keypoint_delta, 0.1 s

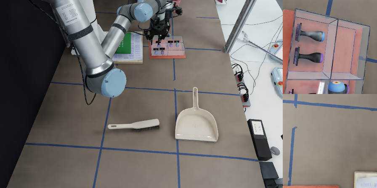R 89 786 918, 0 100 2, -100 0 -3, 38. L 174 880 1112, 2 94 -35, 16 -35 -92, 15. Camera 1000, 1 82 57, 100 -1 0

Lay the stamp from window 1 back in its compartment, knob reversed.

R501499497501499494501500494 L547508453509519551492502515
